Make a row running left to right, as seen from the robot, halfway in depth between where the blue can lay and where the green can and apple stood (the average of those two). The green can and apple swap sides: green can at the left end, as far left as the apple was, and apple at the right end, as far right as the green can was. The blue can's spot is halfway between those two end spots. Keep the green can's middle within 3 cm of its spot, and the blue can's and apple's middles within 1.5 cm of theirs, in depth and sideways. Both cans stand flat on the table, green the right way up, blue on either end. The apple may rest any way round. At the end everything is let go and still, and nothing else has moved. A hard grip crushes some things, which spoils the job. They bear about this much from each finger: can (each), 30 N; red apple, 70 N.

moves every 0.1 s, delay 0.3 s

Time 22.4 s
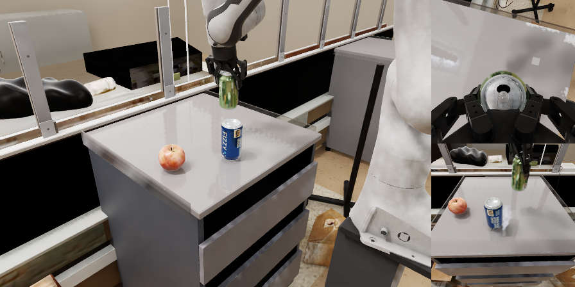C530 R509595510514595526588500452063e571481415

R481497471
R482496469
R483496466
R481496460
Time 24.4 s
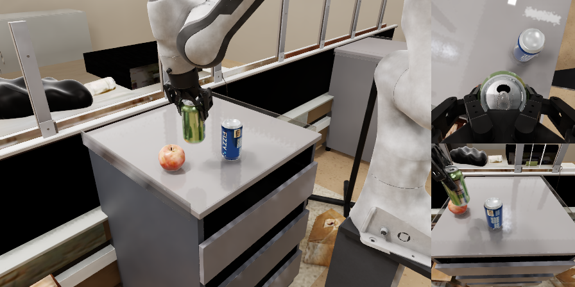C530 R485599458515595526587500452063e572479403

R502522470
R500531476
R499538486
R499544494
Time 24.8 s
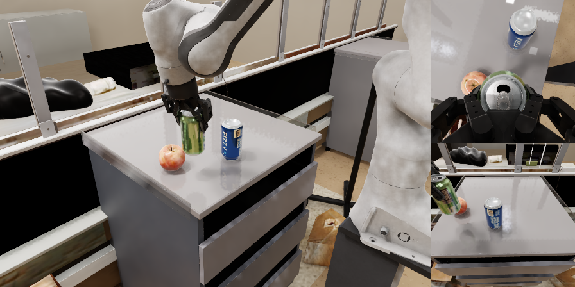C530 R485602448516595526587499451063e572479402

R498542499
R497538501
R496529501
R496522502
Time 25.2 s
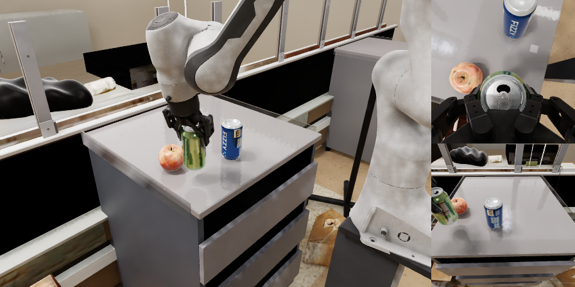C530 R486611443515596526588500452063e568480401

R495513502
R495507502
R495503502
R495502502
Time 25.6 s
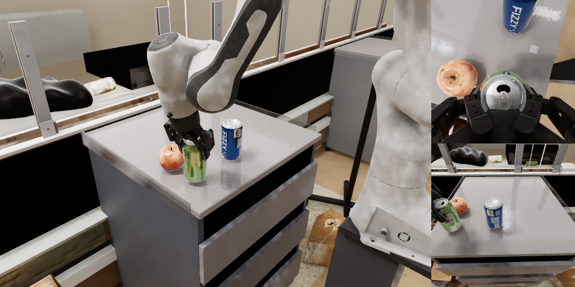C530 R487620443515595526588499452063e562482400

R495503502
R496504501
R497504501
R498504500
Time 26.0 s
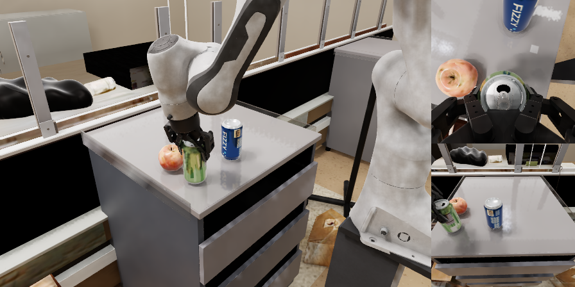C530 R486621443515595526588500452063e561483400

R498503499500500500522
R498503499500500500522
R498493499500500500521
R498483499500500499509
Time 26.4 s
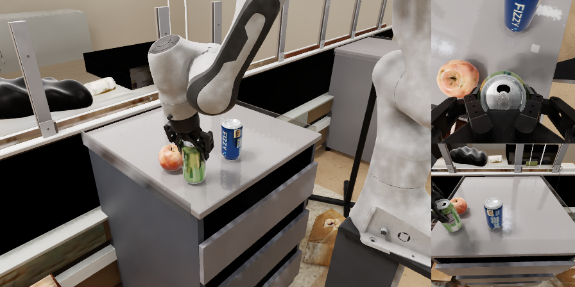C530 R486621443514596526588500452064e561483401

R498465500498497499500
R500448499496493499500
R503440498492488500500
R506439497489484500500
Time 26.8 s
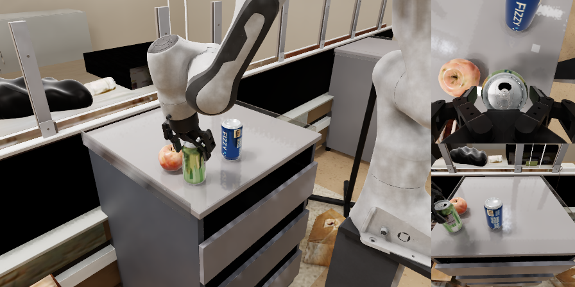C530 R485620443514595526587500452085e563482401

R504451500488483500500
R500464505488484500500
R492483512487482500500
R485498518486480499500
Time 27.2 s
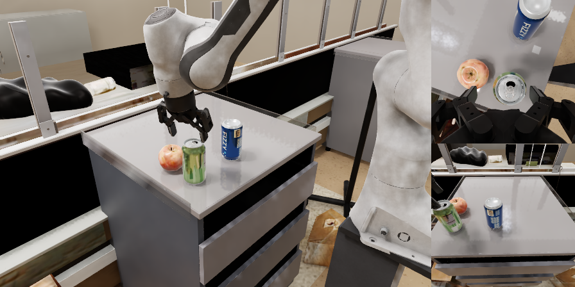C530 R483606445511596524592499461085e569479401

R480508524485477499500
R476516528486476499500
R474521529486476499500
R472523528486475499500
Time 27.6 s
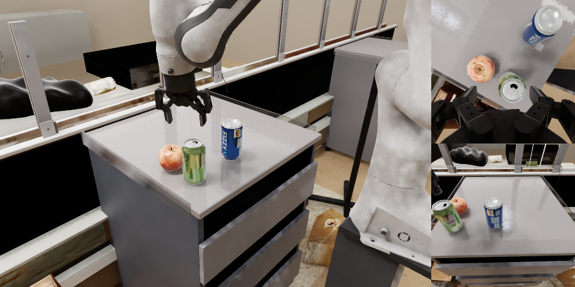C530 R481600449506599514598497479085e573478403

R470525526486475499500e457527526
R470525524486476499500e459529529
R476518516488483500500
R479517513489485500500
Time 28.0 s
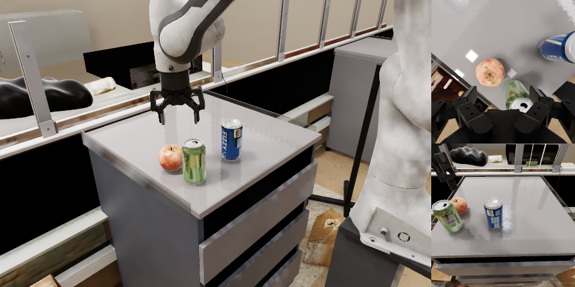C530 R475605458504600503600496503085e563483407

R481515508490487501500
R482513505491487501500
R485509503492489501500
R488509501493491501500
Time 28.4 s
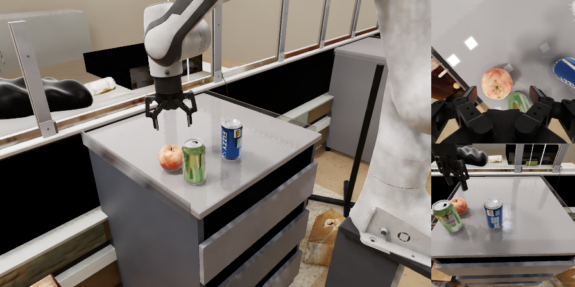C530 R469612466506600494598496520085e554490414

R491508499494493501500
R493507497494494501500
R494506496494494501500
R494506496494494501500
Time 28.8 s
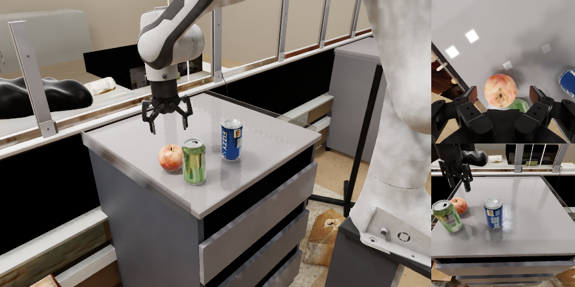C530 R466616468506599490596497528085e549494418

R494506497494495501500
R494505497495495501500
R494503497495496501500
R495500495495496501500
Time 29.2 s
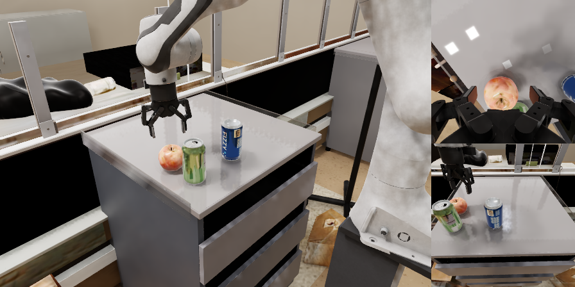C530 R465619469507599488595497532085e547496420

R495497495496497501500
R496496494496497501500
R496496494496498502500
R497496494496498501500
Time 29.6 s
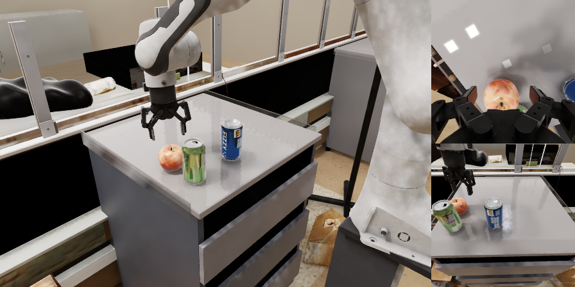C530 R465621469507599487594497534085e546498421

R498496496497498501500
R499497498
hold
hold
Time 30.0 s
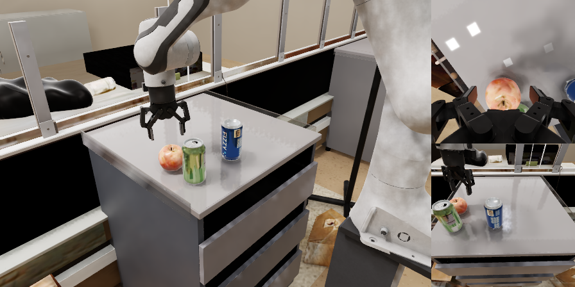C530 R464621468507599485594499535085e546498421

hold
hold
R502512498
R502524495
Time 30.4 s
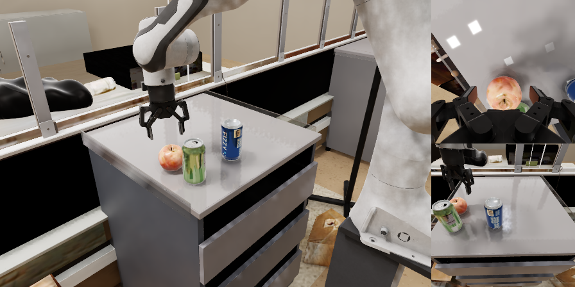C530 R464620468506599484593500536085e546499421

R505537489
R507546483
R507538485
R509529481
R509519478
R509510478
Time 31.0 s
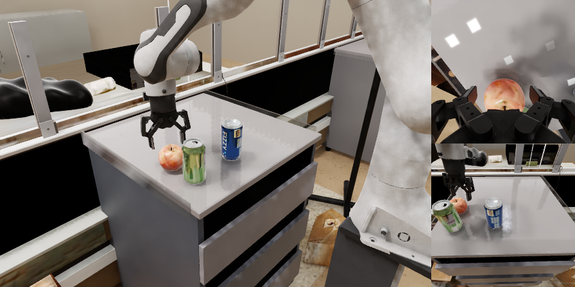C530 R465629465507598483593499536085e544501421

R509505478
R508500484
R507496490
R505493494
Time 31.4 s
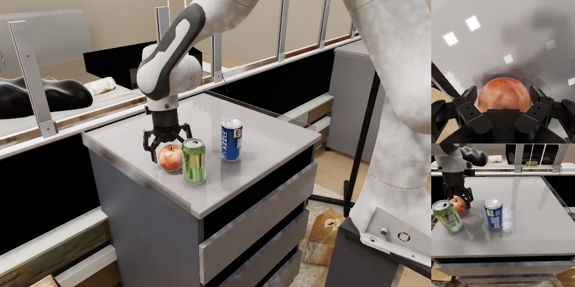C530 R466637460508598483593499536085e542503421

R505493496
R505494496
R504496496
R503499497501501500475
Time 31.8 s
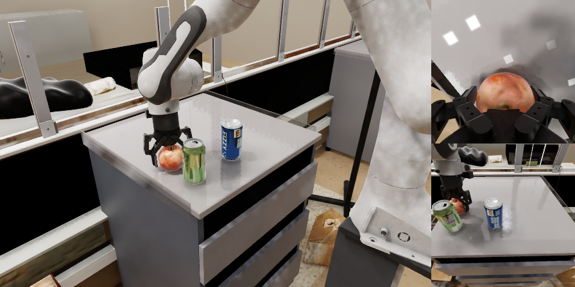C530 R467638458507598483593500537085e542502420

R501501499501501500475
R500503501500501500476
R499503502500500499483
R499497504500500499483
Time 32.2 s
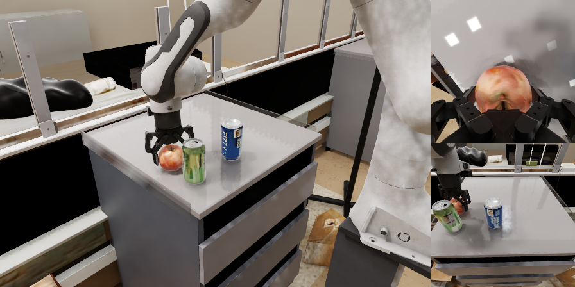C530 R468636456506599484593500536077e544500419

R499491505500500499483
R501482512
R504473518
R505472519
R505475518
R504481515
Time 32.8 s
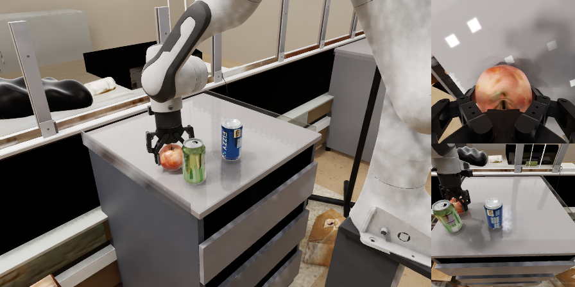C530 R469635457506599484594500535077e544499419

R504486513500497499490
R505490512500496499490
R505491512500496499490
R506490513500496499490
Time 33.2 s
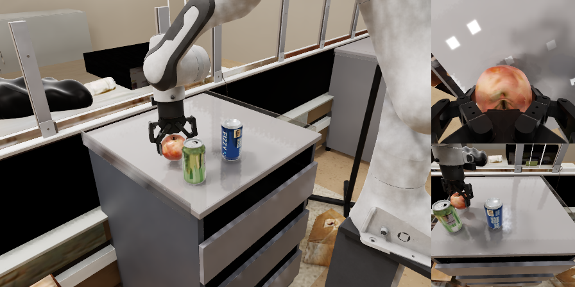C530 R470629461505599484595500533077e547497419

R505490511499496499490
R504490509499496499490
R502491507500496499490
R501492506500496499490
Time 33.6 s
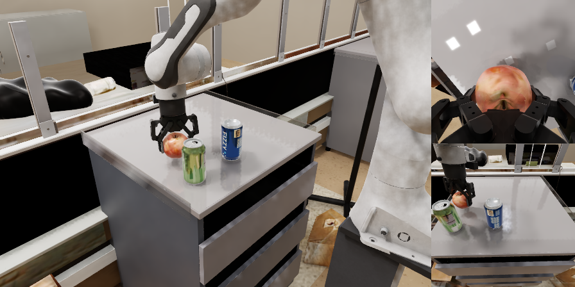C530 R471629463505599484595500532077e547496419

R500492505500495499490
R500493505500495499490
R500493506500496499490
R499495505
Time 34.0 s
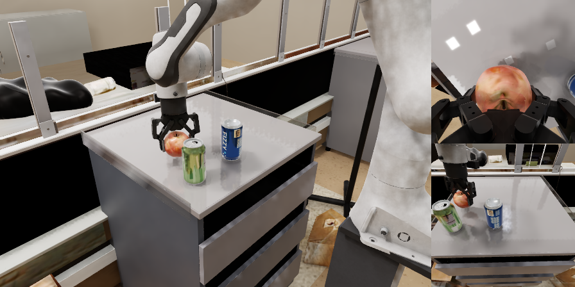C530 R472628464505599484595500532077e548496419

R499497504
R499500501
R499502499
R499503498
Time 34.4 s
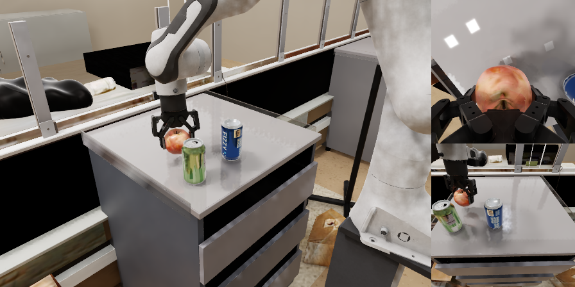C530 R472626465507599484593499536077e548496420

R499503498
R500503499
R500502500
R501502501
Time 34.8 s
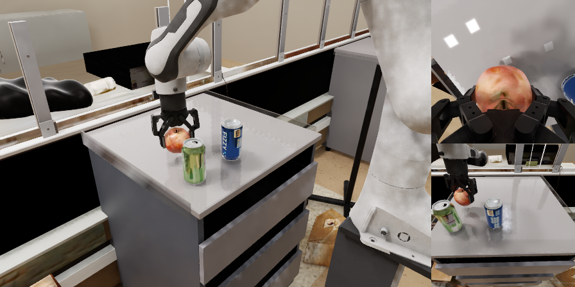C530 R472626465507599484593499536077e548496420

R501502501
R500502500
R500502500
R500502499
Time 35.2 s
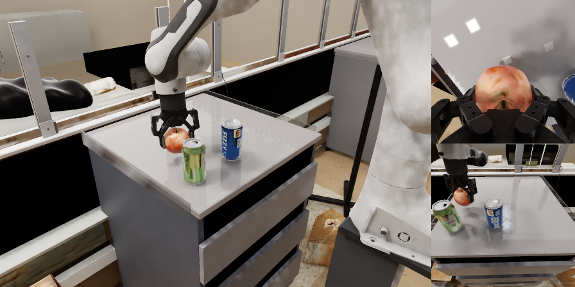C530 R472626465507598484593500536077e548496420

hold
hold
hold
hold
R506500511
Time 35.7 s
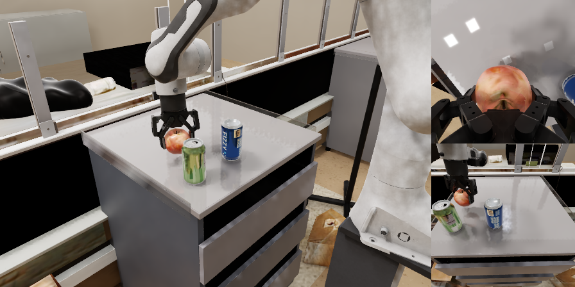C530 R472626465507598484593499536077e548496420

R513500521
R522500533
R528499540
R530499541
R533499539
R534500536
R535500534
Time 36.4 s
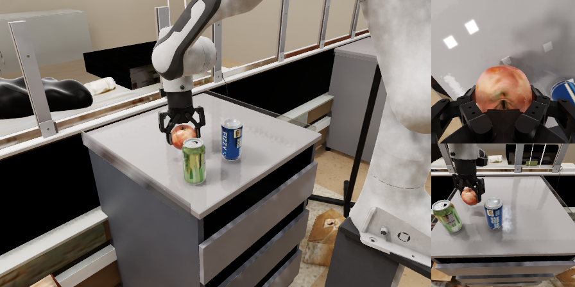C530 R477626474506599484594500535077e550496423

R527499523
R529499522
R531498521
R537498524
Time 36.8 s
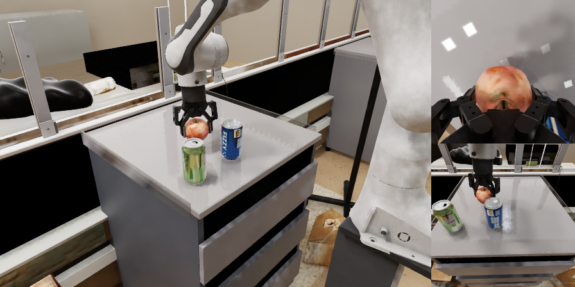C530 R487627486506599484594500535077e552496427

R531497519
R535497518
R538496516
R543495516
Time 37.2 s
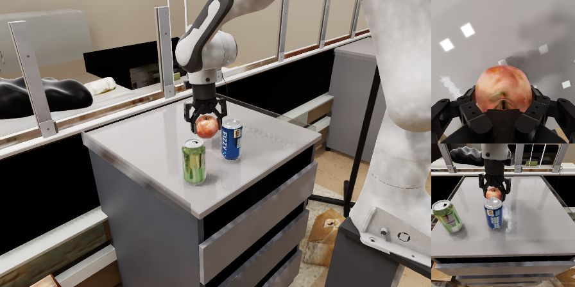C530 R495627493506599484594499535077e554496430

R535494511
R538493508
R541492505
R547492504
